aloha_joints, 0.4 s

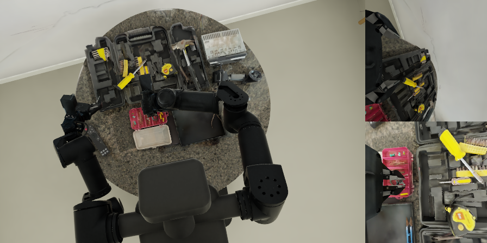R joints -54 -8 90 -71 -139 21 -72, 360 62 66, 0 1 -100, 0 -100 -1, 15. L joints 10 8 16 -114 -12 47 -40, 460 324 144, 77 -24 -59, -28 -96 2, 107. Camera 194 -41 1270, 7 -2 -100, -18 -98 0
[0.168, 0.140, 0.273, -1.992, -0.203, 0.815, -0.701, 1.00, -0.935, -0.148, 1.574, -1.247, -2.418, 0.369, -1.256, 0.14]

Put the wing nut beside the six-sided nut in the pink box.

[0.168, 0.140, 0.273, -1.992, -0.203, 0.815, -0.701, 1.00, -0.933, -0.140, 1.579, -1.232, -2.415, 0.373, -1.250, 0.00]
